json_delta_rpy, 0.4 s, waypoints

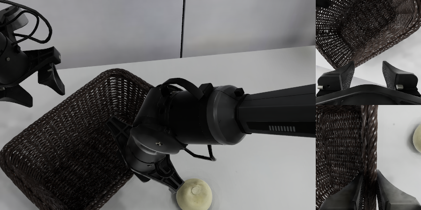R 325 -14 90, 32 13 -94, -72 -61 -34, 14. L 454 127 158, 13 -35 -93, 4 94 -35, 56. Camera 5 11 613, 64 -12 -76, -18 -98 0

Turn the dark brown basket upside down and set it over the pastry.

{"right": {"position": {"x": 73.7, "y": -42.2, "z": -1.3}, "rotation": {"roll": 0.3, "pitch": 0.3, "yaw": 28.9}, "grip": 0.00}, "left": {"position": {"x": 0.0, "y": 0.0, "z": -0.1}, "grip": 0.55}}
